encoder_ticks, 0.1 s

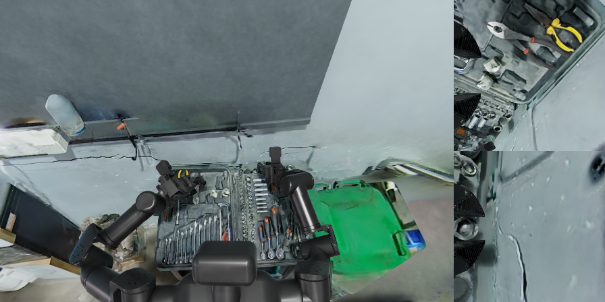R joints -37 -23 18 -83 -49 59 -18, 664 -213 259, 71 15 -69, 12 -99 -10, 31. L joints -45 51 -46 -118 146 2 71, 494 111 373, 43 -35 -83, 45 -72 53, 47. Camera -85 -8 1469, 57 -1 -82, -4 -100 -1
1628,1783,2256,1104,1489,2717,1844,31,1536,2628,1521,703,3705,2075,2861,47

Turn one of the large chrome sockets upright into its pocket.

1602,1797,2270,1125,1496,2743,1824,19,1527,2646,1520,715,3712,2115,2861,47
